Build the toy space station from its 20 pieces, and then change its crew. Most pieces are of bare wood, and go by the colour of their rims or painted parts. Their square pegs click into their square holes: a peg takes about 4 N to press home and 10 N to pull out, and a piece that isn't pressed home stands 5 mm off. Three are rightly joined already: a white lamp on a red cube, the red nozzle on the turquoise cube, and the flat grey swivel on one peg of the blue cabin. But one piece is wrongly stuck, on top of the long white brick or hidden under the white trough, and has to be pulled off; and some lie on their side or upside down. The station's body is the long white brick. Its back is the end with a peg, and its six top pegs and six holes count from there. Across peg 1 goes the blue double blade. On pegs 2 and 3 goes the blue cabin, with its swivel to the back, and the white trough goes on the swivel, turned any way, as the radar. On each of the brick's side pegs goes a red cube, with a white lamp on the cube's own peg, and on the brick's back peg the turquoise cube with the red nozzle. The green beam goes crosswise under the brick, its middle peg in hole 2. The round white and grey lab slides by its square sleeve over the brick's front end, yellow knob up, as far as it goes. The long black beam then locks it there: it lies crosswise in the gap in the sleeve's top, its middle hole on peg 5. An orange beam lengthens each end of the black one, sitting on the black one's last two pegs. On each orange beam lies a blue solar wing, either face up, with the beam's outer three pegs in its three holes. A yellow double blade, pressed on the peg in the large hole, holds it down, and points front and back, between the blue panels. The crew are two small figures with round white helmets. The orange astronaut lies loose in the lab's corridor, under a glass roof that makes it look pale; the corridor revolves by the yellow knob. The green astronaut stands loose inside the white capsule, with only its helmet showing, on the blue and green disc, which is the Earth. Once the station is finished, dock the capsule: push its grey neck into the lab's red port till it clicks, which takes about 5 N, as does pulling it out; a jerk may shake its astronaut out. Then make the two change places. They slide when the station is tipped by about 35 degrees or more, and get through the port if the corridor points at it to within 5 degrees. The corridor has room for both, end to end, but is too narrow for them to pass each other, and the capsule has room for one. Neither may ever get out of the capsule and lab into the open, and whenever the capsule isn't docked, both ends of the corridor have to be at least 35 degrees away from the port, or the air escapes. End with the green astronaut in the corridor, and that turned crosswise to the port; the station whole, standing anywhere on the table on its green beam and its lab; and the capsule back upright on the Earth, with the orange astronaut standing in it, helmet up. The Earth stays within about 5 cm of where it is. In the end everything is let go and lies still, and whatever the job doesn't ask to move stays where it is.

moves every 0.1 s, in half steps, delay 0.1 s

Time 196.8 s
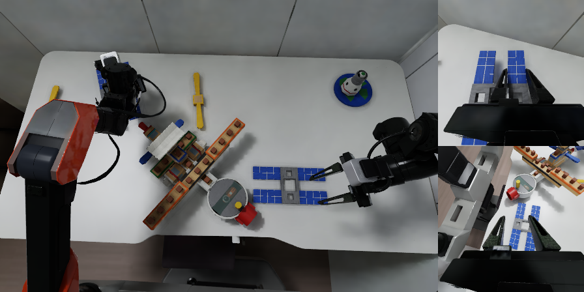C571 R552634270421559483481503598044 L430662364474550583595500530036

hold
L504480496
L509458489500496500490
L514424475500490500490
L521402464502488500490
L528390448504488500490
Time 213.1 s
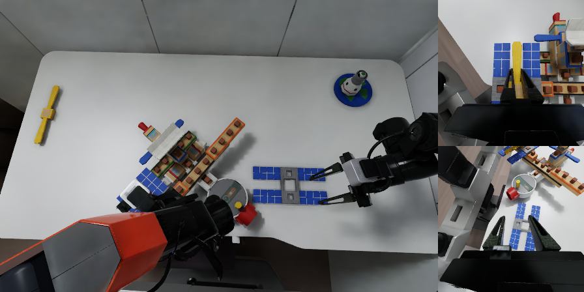C571 R552634270421559483481503598045 L459648270444570545564502577015

L500500500500500500509
hold
hold
hold
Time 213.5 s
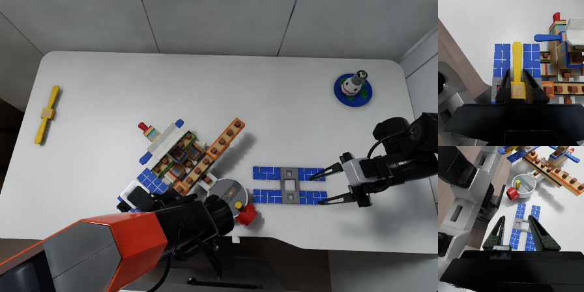C571 R552634270421559483481503598045 L459648270444570545564502577024

R509514507500504502514 L500476500
R515528517500508504514 L500454500
R530552532500514506507 L465450519502514498500
R539568543499518508500 L429452537502526496500
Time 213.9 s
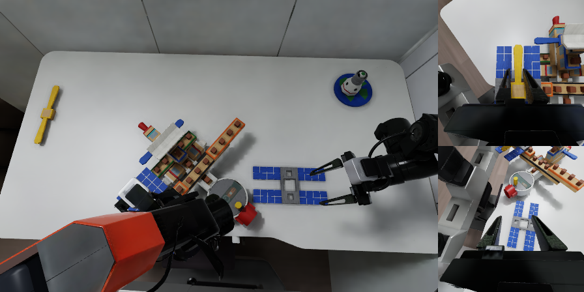C571 R555638274419558488485501599058 L457644271445569546569506572024

R546578549499520508500 L389462548504526494517
R548580549499522510500 L378472553507524489517
R541568543501520508500 L369484550509522487510
R537558537500516506500 L367492548507522489500
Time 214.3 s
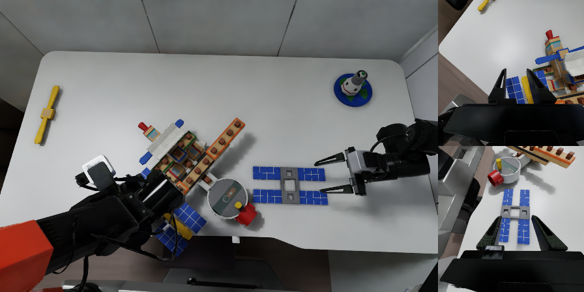C571 R564653283415553499499501600058 L437641282459572557585507552041

R524538528500510506500 L363500548507522491500
R518528521500508504500 L361508548508520493500
R509514511 L357514546508518495500
R502504506 L357522544504520498500
